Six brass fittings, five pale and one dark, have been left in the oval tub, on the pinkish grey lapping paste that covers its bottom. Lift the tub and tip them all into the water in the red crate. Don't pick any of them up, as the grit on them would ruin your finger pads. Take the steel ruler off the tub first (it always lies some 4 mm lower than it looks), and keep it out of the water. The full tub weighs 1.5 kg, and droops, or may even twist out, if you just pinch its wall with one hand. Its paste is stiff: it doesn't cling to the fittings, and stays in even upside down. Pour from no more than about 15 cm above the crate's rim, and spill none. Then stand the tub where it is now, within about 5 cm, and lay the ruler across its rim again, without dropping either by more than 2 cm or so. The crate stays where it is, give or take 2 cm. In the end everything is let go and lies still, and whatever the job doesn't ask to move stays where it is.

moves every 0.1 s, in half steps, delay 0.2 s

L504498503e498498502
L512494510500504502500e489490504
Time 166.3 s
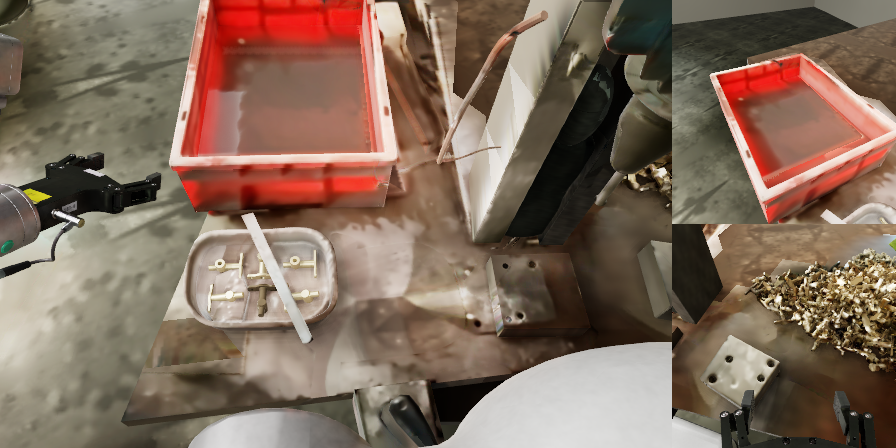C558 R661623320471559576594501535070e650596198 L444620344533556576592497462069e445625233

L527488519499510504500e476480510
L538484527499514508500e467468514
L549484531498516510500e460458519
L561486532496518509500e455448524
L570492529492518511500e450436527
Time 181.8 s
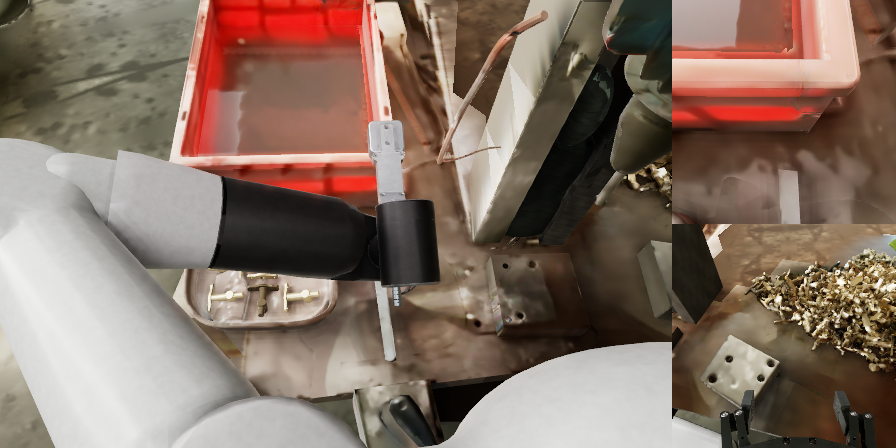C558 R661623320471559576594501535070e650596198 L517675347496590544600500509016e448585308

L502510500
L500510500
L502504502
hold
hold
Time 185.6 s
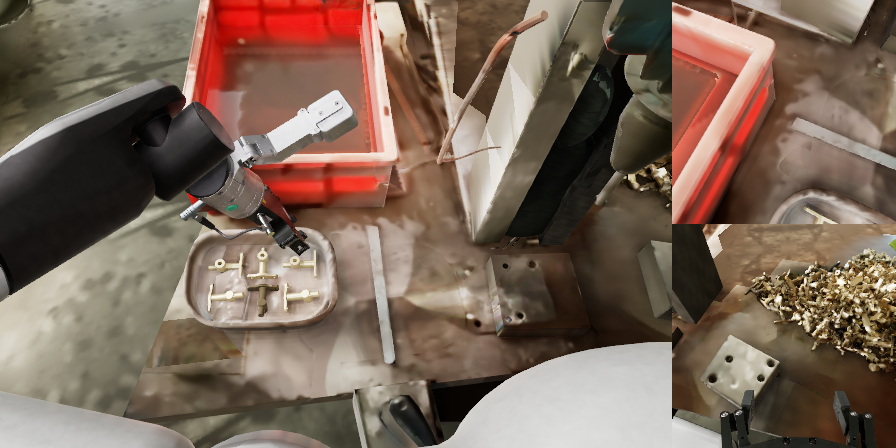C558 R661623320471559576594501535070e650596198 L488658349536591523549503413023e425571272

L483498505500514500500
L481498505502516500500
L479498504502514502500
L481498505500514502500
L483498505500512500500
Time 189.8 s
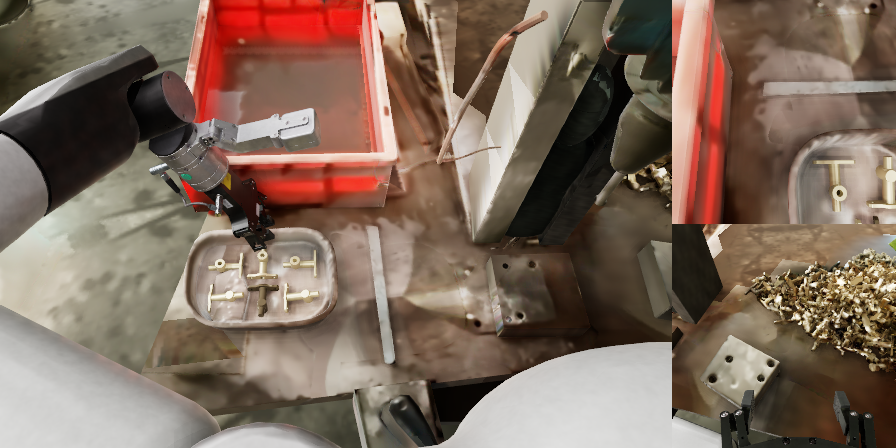C558 R661623320471559576594501535070e650596198 L478667353541591498507495400017e431571287

L502510498
L502510498
L503508496496500499500
L504508499
L504510499496500501500
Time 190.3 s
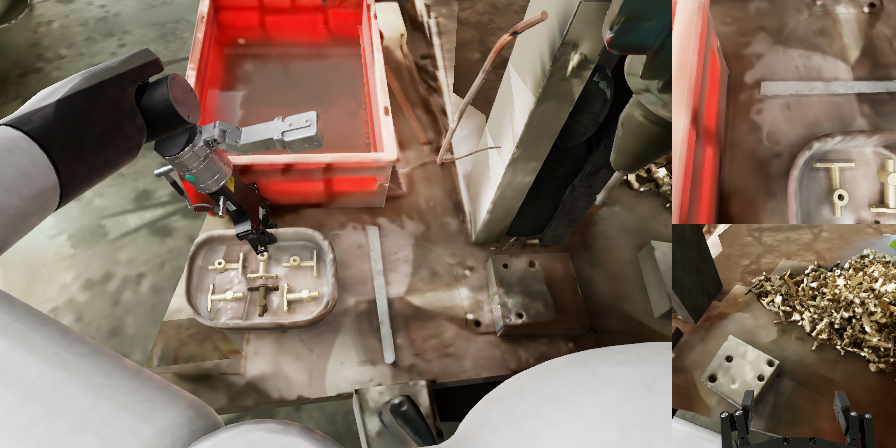C558 R661623320471559576594501535070e650596198 L479669353541591495507491401017e432572290

L503510496
L503510496496500499500
L502508498
L500504498
hold
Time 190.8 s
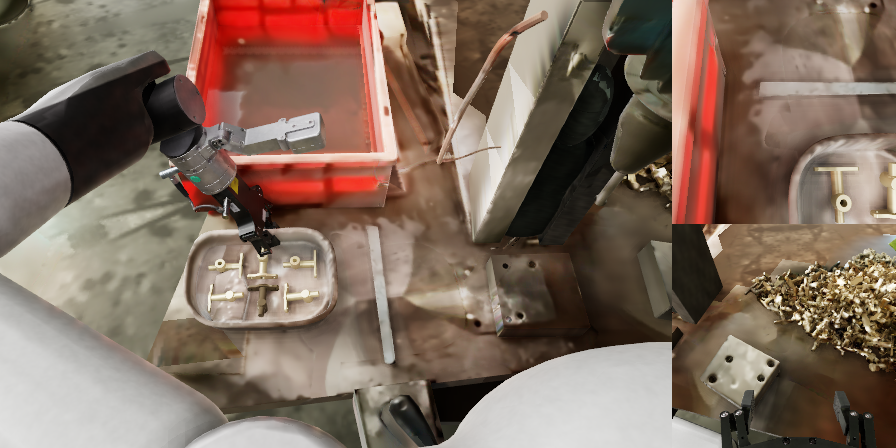C558 R661623320471559576594501535070e650596198 L480671353541591493507489401017e434573292

hold
hold
L500502498498498500483
L500502498498498500483
L497500504502500500491
L499500504502500500492
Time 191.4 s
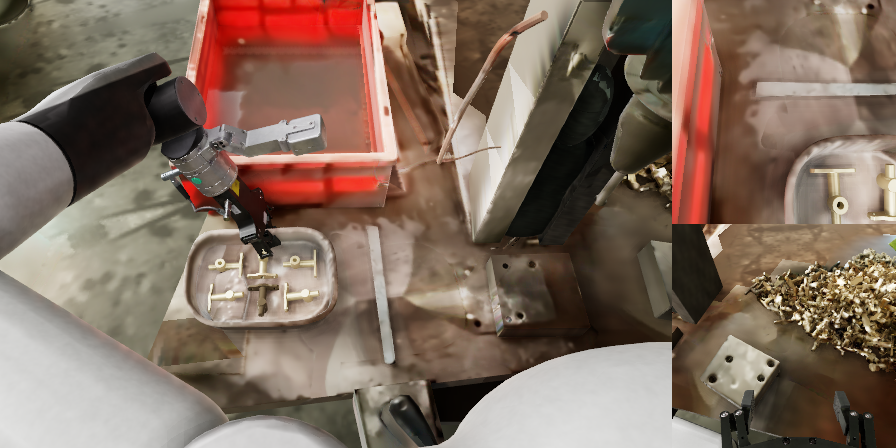C558 R661623320471559576594501535070e650596198 L480672352542590491507487401009e434573292

L499500504502500500492
L499500504500500500492
hold
hold
hold
hold
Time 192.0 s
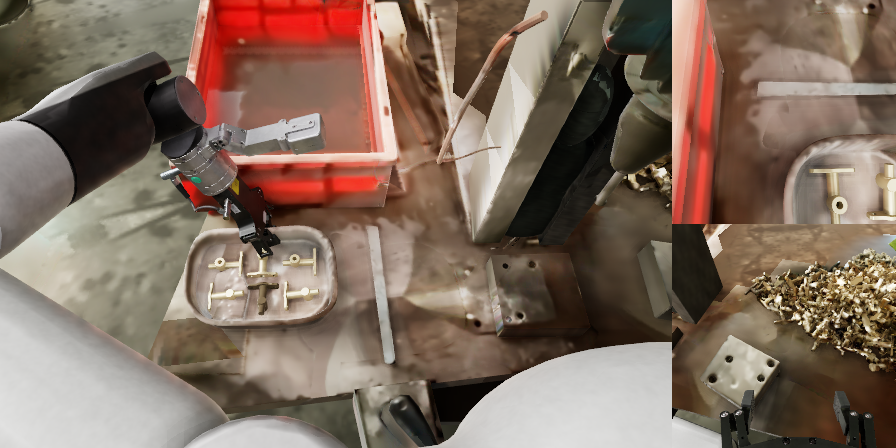C558 R661623320471559576594501535070e650596198 L480672352542590491507487401008e434573292

L500496500
L500494498
L501486496504500501492
L501478494
L501470492508500499492
L503464492514500501493
L503462492520500500493
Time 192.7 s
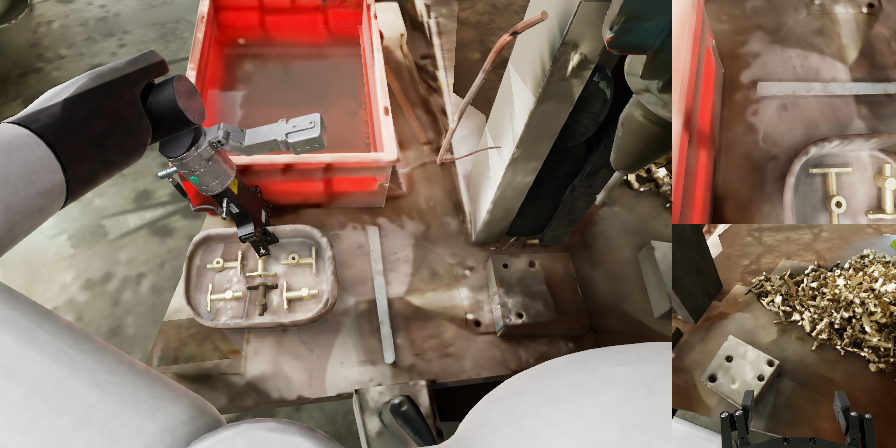C558 R661623320471559576594501535070e650596198 L479670352540591494507490401008e432572289

L505460493527500499494
L506460491529500499494
L506460491531500500494
L506460491533500500494
L506460491533500500494
